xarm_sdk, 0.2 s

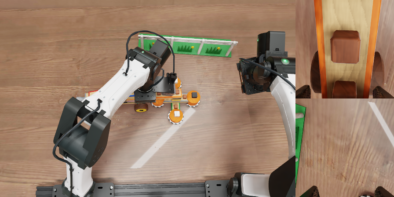R 344 -277 167, 36 -3 -93, -92 -17 -35, 44. L 324 42 88, 3 0 -100, -100 -2 -3, 51. Camera 20 38 903, 33 -1 -94, -2 -100 0
right.set_servo_cartesian([344.1, -277.0, 166.6, -159.5, -5.2, -81.2])
right.set_gripper_position(401)
left.set_servo_cartesian([324.2, 42.0, 87.6, -178.3, -0.3, -88.8])
left.set_gripper_position(468)

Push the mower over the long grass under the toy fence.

right.set_servo_cartesian([344.1, -277.0, 166.6, -159.5, -5.1, -81.2])
right.set_gripper_position(403)
left.set_servo_cartesian([320.8, 39.3, 78.2, -179.8, 0.8, -88.8])
left.set_gripper_position(458)
